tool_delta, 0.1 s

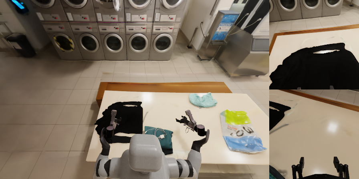R 485 1066 555, -32 58 75, 92 -1 40, 71. L -184 1072 559, 9 56 82, 99 2 -12, 71. Camera 1289, 0 74 67, 100 0 0

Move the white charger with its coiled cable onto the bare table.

R491475495512494485500
